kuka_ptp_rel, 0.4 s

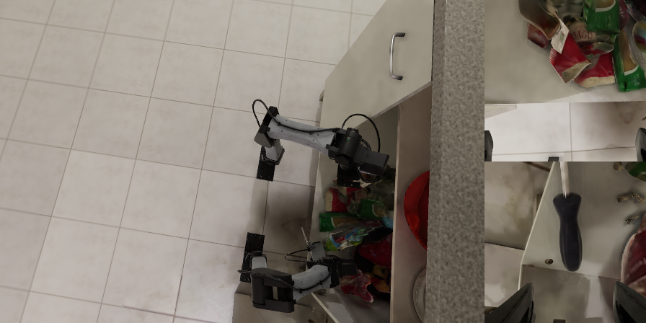R joints 13 88 51 -44 17 -101, 283 -216 98, 20 -25 -95, 92 39 9, 56. L joints -15 76 98 -85 -7 -13, 268 178 355, 47 -1 -88, 0 -100 1, 98. Camera -85 -6 1169, -3 18 -98, 99 17 0

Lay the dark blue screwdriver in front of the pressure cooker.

R: PTP_REL {A1 -0.28, A2 0.98, A3 -0.92, A4 2.22, A5 -0.35, A6 -0.12}
R: GRIP(54.7)
